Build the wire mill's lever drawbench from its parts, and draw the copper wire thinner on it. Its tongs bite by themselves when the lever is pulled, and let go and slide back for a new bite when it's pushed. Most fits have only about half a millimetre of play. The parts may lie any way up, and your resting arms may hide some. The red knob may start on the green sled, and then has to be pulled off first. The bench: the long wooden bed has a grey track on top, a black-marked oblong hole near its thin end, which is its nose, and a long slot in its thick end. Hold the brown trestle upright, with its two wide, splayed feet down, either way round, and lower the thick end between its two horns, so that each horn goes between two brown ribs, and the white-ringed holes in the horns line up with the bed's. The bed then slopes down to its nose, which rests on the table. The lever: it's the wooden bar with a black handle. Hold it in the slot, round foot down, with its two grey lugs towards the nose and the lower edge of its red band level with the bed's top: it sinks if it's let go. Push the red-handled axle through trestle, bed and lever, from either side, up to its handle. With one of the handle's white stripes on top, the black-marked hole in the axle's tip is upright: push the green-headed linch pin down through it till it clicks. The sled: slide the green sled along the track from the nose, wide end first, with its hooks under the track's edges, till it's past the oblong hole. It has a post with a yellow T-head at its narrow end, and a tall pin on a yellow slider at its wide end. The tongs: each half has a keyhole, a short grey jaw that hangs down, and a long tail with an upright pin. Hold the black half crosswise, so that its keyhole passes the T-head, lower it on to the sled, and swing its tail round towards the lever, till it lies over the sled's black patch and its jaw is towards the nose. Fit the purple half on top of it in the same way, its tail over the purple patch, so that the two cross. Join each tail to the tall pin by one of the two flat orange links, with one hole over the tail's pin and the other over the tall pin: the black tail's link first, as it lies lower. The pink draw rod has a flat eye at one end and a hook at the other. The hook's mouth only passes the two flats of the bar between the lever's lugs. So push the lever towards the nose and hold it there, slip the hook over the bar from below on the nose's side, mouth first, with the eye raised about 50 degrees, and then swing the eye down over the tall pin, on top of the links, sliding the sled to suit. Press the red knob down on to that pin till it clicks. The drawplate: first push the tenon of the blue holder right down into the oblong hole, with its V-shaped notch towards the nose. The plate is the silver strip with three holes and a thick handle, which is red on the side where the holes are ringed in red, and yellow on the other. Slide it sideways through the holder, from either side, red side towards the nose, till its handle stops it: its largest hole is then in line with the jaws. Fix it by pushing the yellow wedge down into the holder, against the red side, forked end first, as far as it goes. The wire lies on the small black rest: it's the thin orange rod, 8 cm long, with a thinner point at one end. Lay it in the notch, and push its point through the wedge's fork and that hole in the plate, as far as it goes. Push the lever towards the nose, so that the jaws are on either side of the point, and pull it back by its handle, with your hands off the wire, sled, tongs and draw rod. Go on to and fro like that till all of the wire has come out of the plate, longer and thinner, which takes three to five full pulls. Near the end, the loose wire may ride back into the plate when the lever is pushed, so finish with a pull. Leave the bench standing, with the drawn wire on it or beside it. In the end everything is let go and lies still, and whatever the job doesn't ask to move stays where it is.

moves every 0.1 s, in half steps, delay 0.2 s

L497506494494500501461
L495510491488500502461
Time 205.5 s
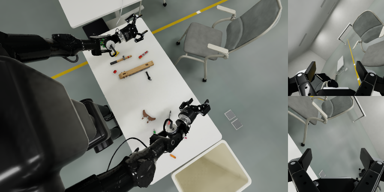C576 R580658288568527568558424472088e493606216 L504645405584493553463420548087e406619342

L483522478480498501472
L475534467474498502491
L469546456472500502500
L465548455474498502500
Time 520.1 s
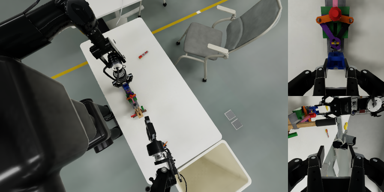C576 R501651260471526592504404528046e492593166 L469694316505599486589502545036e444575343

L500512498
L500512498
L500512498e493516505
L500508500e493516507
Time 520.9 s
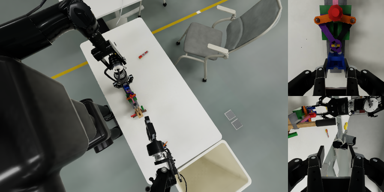C576 R501651260471526592504404528046e492593166 L469697315505599486589502545036e443579343

L500506502
L500500500
L500500500
hold
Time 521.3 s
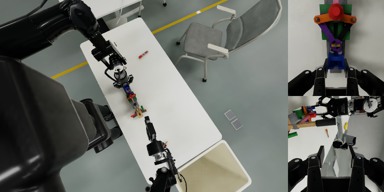C576 R501651260471526592504404528046e492593166 L469698315505599486589502545036e443580343

hold
hold
L500500500500500500514
L500500500500500500512
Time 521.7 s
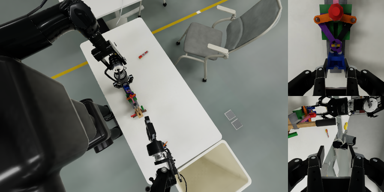C576 R501651260471526592504404528046e492593166 L469698315505599486589502545036e443580343

L500500500500500500509
hold
hold
hold
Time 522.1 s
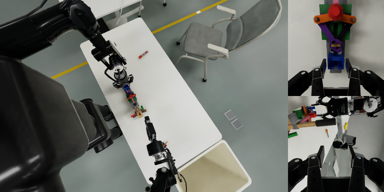C576 R501651260471526592504404528046e492593166 L469698315505599486589502545046e443579343

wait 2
L500482502
L499466506
L504464516505508495500
L507470521511516490500
L508478529516522485500
L510480537520526483500
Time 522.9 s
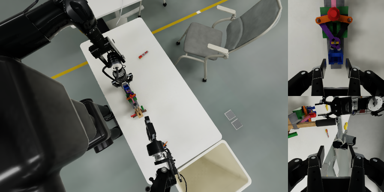C576 R501651260471526592504404528046e492593166 L469693316506599486590501543046e442575344

L509486543520528485500
L511488547520528487500
L514494553522528487500
L517498556523528489500
